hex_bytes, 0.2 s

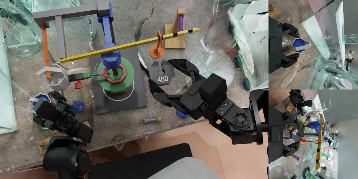R 68 674 207, -62 46 64, 71 -3 70, 69. L -334 939 169, -67 58 46, 57 0 82, 69. Camera 977, 0 97 23, 100 0 0

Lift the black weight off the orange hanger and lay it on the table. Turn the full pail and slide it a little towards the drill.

5B477892774F6E77ABB118037FD8067FC806812B21
